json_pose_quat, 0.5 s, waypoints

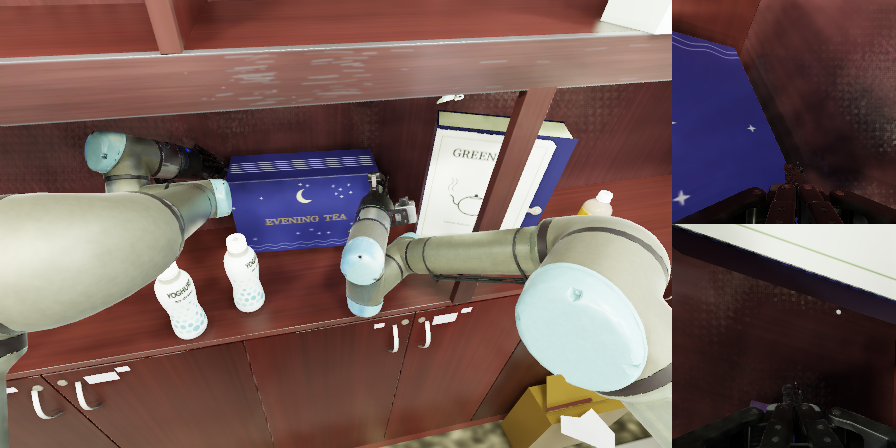R 741 -11 218, 91 -42 -5, -16 -24 -96, 0. L 872 366 216, 61 -59 -53, 79 45 40, 0. Camera 49 247 688, 75 -15 -64, -19 -98 1
{"right": {"position": [0.741, -0.011, 0.218], "rotation": [0.283, -0.475, 0.547, -0.629], "gripper": 0.000}, "left": {"position": [0.872, 0.366, 0.216], "rotation": [0.479, 0.518, 0.706, -0.066], "gripper": 0.000}}

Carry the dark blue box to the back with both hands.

{"right": {"position": [0.741, -0.015, 0.204], "rotation": [0.276, -0.467, 0.556, -0.630]}, "left": {"position": [0.874, 0.352, 0.208], "rotation": [0.481, 0.521, 0.702, -0.070]}}
